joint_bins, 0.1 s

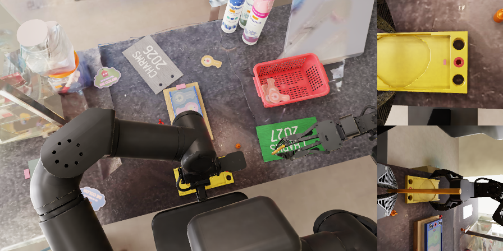R joints 51 -56 -45 -131 -39 7 78, 234 -229 124, -1 88 -48, 100 1 -1, 6. L joints -111 12 -113 -120 127 62 29, 230 13 -2, -1 0 -100, -100 0 1, 88. Camera 166 54 931, 25 -6 -97, -25 -97 0

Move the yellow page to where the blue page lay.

128 128 128 128 128 128 128 0 128 128 128 128 128 128 128 196
